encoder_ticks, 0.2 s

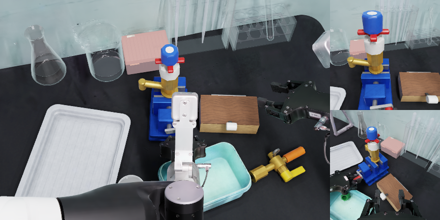R joints 6 39 3 -110 22 47 38, 492 -200 215, 66 56 -50, 65 -76 0, 36. L joints -69 13 108 -89 -99 -12 62, 503 -40 86, 82 -16 -55, -17 -98 3, 15. Camera 98 59 852, 52 -8 -85, -15 -99 0
2115,2486,2083,793,2295,2582,2480,36,1259,2199,3280,1034,917,1912,2753,15

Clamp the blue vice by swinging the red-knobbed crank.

2115,2486,2083,793,2295,2582,2480,36,1271,2191,3287,1052,922,1907,2747,2
